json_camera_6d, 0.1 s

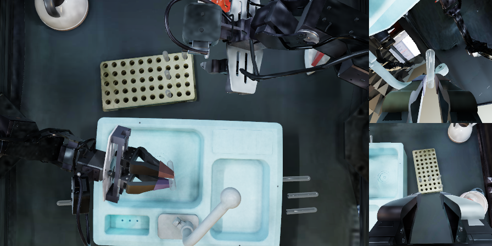R 36 -117 607, -53 0 85, 6 -100 3, 31. L -31 98 642, 96 28 -9, 19 -82 -53, 8. Camera 875, 0 -4 -100
{"right": {"position": [0.036, -0.117, 0.607], "rotation": [-0.847, -0.069, -0.526, 0.061, -0.998, 0.033], "gripper": 0.031}, "left": {"position": [-0.031, 0.098, 0.642], "rotation": [0.220, -0.492, 0.842, 0.191, -0.825, -0.532], "gripper": 0.008}}

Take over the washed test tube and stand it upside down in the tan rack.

{"right": {"position": [0.036, -0.117, 0.607], "rotation": [-0.848, -0.068, -0.526, 0.060, -0.998, 0.033], "gripper": 0.032}, "left": {"position": [-0.054, 0.086, 0.650], "rotation": [0.235, -0.846, 0.478, 0.139, -0.458, -0.878], "gripper": 0.000}}
